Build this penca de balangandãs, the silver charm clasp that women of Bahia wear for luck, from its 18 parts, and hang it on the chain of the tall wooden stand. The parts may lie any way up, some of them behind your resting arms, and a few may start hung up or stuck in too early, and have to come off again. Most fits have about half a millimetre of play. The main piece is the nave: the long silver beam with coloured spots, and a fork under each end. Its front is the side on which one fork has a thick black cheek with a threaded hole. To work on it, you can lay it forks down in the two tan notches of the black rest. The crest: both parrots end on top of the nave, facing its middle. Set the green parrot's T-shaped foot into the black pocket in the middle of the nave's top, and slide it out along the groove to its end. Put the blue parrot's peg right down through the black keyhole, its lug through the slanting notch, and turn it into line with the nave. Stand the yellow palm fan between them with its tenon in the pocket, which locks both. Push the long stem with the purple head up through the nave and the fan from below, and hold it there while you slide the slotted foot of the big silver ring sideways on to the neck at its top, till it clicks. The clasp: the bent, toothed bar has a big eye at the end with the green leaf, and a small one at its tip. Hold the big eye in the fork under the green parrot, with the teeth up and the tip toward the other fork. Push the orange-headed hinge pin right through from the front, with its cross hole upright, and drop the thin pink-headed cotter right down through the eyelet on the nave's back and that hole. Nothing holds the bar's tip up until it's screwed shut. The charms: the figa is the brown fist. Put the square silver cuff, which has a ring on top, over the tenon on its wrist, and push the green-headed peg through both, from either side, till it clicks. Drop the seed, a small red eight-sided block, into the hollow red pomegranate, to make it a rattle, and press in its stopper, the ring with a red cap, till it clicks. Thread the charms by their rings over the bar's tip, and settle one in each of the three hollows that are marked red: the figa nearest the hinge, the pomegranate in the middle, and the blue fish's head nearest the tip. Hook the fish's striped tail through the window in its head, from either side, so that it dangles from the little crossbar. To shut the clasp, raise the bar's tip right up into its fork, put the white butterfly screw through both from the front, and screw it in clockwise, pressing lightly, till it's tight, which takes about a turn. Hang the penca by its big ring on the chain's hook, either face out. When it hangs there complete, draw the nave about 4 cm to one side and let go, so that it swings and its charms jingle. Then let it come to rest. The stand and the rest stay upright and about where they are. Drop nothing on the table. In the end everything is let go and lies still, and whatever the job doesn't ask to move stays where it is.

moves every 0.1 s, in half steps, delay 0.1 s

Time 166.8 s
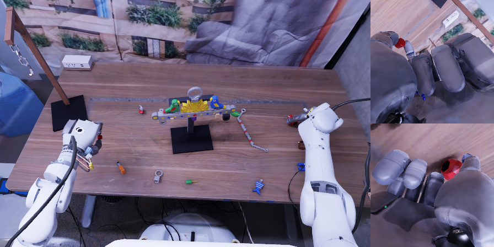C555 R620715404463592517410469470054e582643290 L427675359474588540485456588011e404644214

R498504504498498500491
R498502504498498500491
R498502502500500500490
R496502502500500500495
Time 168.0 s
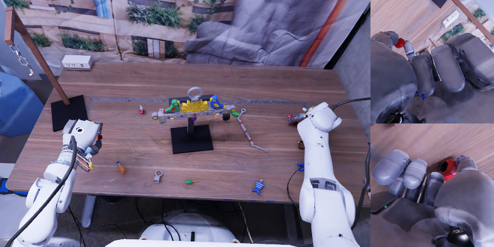C555 R620716405463591516410469470037e581642292 L427675359474588540485456588011e404644214

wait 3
R500484500
R500466500
R498442498502498498490
R494430494504496498490
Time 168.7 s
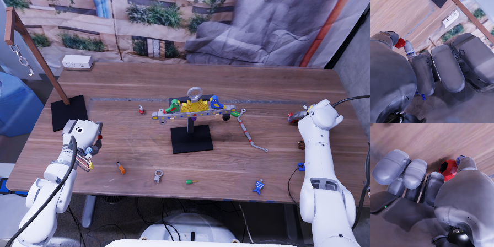C555 R619712405462591516410468469037e582642291 L427675359474588540484456588011e404644214

R496450494504496498490
R477470481512492499490
R452482466520486501490
R454492464518486501490
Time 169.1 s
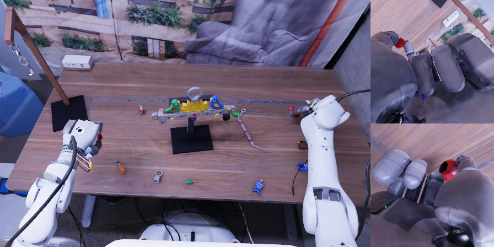C555 R615701404462590521412471463037e583647284 L427675359474588540484456588011e404644214

R456496460518486501490
R450486462524486501490
R454492462520488501490
R454496458520488501490
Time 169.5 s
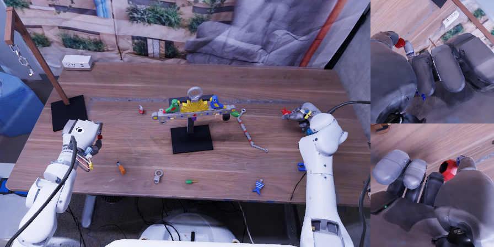C555 R604698398458586530417477450037e581657268 L427675359474588540484456588011e404644214

R450488460524488501490
R452492460522490501490
R452494458520490497490
R446488456524490495490e484516415
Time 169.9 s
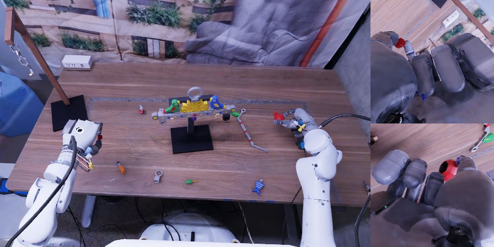C555 R594695392455580540422486440037e577663253 L427675359474588540484456588011e404644214

R446490458522490495490
R444496456520490493490
R438492459522490489490
R442494463520490491490
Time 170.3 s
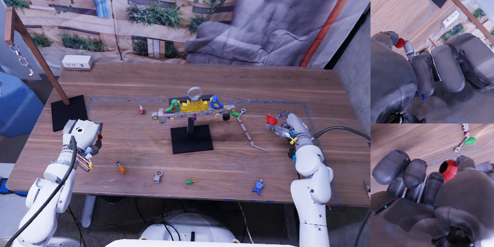C555 R584692385456575550425501433037e573665239 L427675359474588540484456588011e404644214

R442494461519490487490
R440490459521490481490
R446494466515492485490
R446496466515490483490
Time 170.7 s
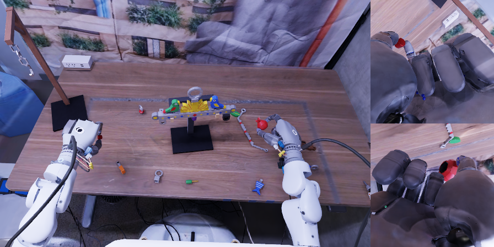C555 R573689379460571558431519430037e571665228 L427675359474588540484456588011e404644214

R442488465519490475490
R455496472511492483490
R457498472511490483490e513490471
R455488470519490473490
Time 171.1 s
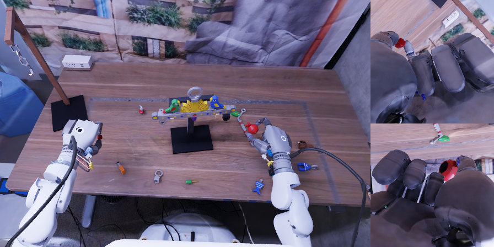C555 R564687374466569564438535430037e570663220 L427675359474588540484456588011e404644214

R442490465519486467490
R440492467517486469490
R449490470517486469490
R449492470517486467490
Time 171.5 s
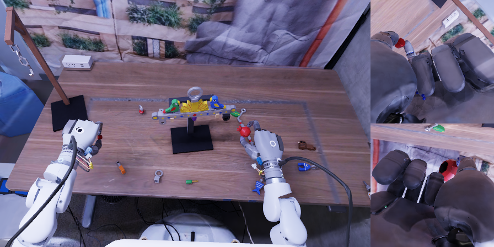C555 R554684368475566571454557432037e573661215 L427675359474588540484456588011e404644214

R453492472517486467490
R455492472517486469490
R459492474517486467490
R459494476517484467490
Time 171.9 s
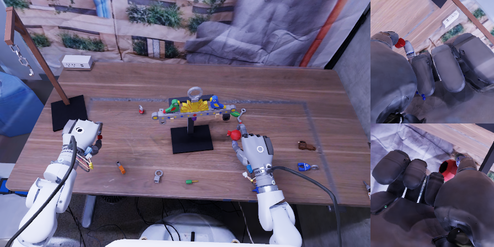C555 R545681364483561577476573437037e576660213 L427675359474588540484456588011e404644214

R463494476517484467490
R465496478517486467490
R465496478517486467490
R465494478517484469490e536488506
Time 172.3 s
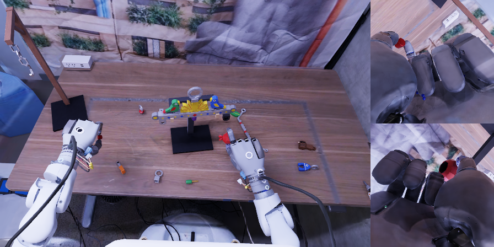C555 R538679359488554583501584446037e581658213 L427675359474588540484456588011e404644214

R467494479517484469490e538486508
R467494481517484467490
R467492481517484467490
R467488481517484467490
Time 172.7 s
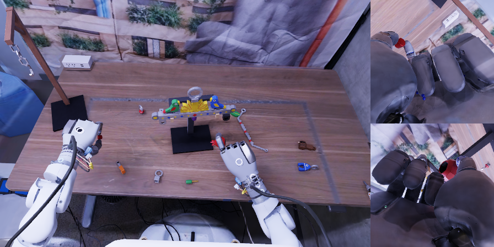C555 R531678355490547588526586457037e587656214 L427675359474588540484456588011e404644214

R467486483519482469490
R469486483519482469490
R475490487517486473490 L526486493500508494491
R477488489515488479490 L551472486499516488491
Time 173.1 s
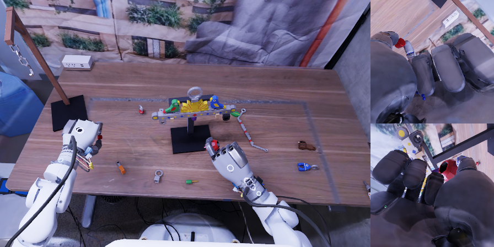C555 R525676352489538592549582472037e593654217 L427674358475588540485456588011e404644214

R479490489513488481490 L561462483499520488491
R488492495507492488490 L536476490500512494491
R488492495507492488490 L536478490500512496491
R484490491511490481490 L551474484498518492491
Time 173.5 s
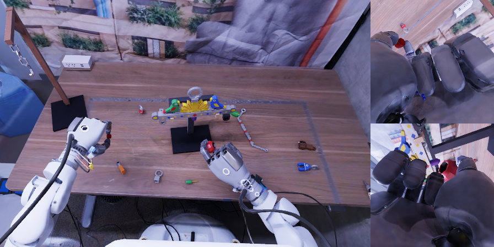C555 R522675350487533594560578481037e596653218 L437669356486590541491457590011e402642214

R479490489513488479490 L565466481498524492491
R486492493507492488490 L536478490498514496491
R486492493507492488490 L538482490498514500491
R482492491511490483490 L553478488496520498491
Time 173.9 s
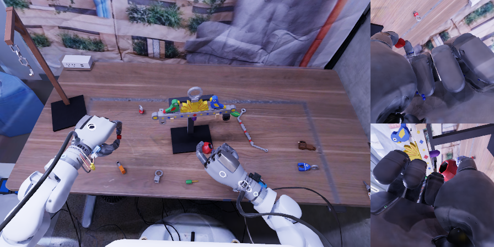C555 R519674349484528595569572490037e599651220 L447665352495592540500460592011e399640215

R479490489513488479490 L569470485496526498491
R488492493509492488490e521488515 L540478494500514500491
R488492495509490488490e521488517 L542480492498514504491
R484494491511488483490 L557484485494520504491
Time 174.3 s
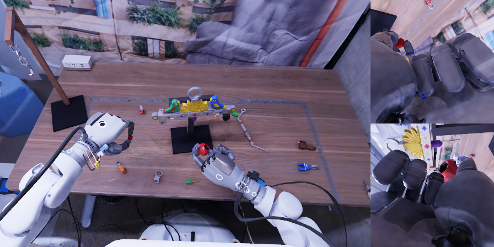C555 R516673347481523595577564500037e602649223 L457661350501593537511463592011e395639220

R479494489513488481490 L571476485494526504491
R477490489513486481490 L571480485494524508491
R477490489513486479490 L573482485494524510491
R482488491515486479490 L573484485494524510491
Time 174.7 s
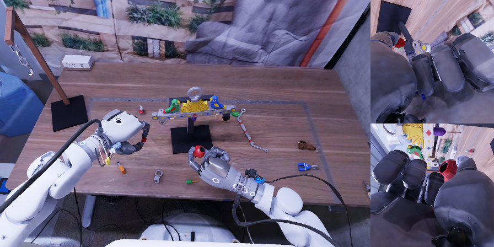C555 R512672345475519595584553511037e605647226 L470659346502595531527469591011e391638230

R479488489515486479490 L571486487495522514491
R477490489515486479490 L573488485493522516491
R479490489513488481490 L571488485493520514491
R479490489513486481490 L568492489495518516491
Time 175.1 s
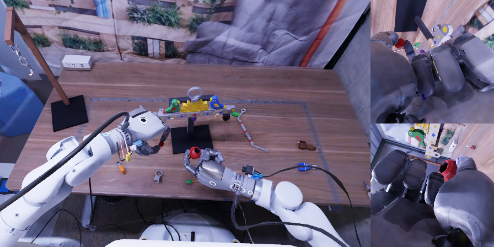C555 R509671343469513594589539524037e608645230 L483658342497597525542479588011e389636247

R479490489513486483490 L566496489495516516491
R484490491511488485490 L560494489497514514491
R488492493507492488490e515486519 L548492494498512510491
R488492493508492490490 L538500496498508508491
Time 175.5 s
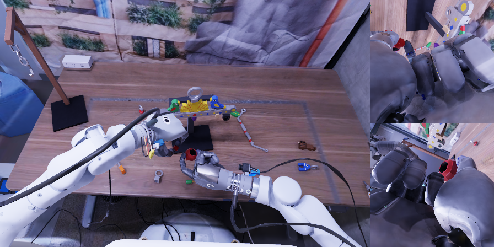C555 R505670341463510592590527533037e610643234 L493659339488597520552489585011e391637264

R488494493510492490490 L530506499498506506491
R488496495508494492490 L524510499498504504491
R490496494506494494490 L518508499498504504491
R492494494506494494490 L516508499498504504491
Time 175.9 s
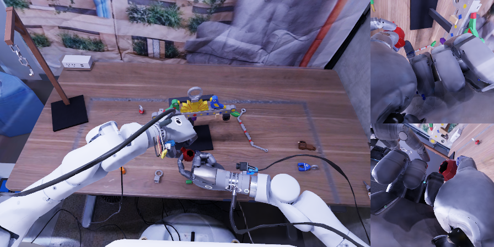C555 R503669340459509591590519538037e612641236 L498660338484597519555492583011e395639271

R494496496506496494490 L516506499498504504491
R492496496506496494490 L514508499e503490526
R492496494504496494490 L514508499500502504491e501486526
R496496496504496496490 L506506502
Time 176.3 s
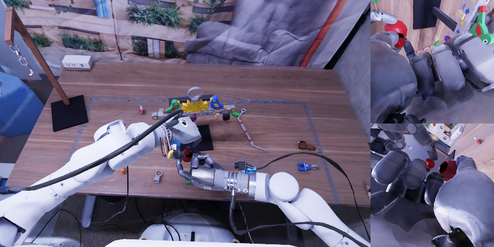C555 R502669340457508590590515541037e612641238 L501662338483597518557495582011e397639275

R498496498 L506500500
hold
hold
hold
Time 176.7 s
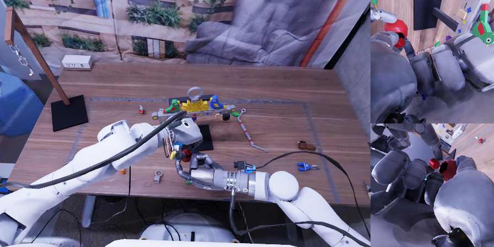C555 R502668339456507590589513543037e613641238 L501662337481597518557496582011e397639276

L500504504
L500510504
L498514504
L498514500
L496510500e492490502
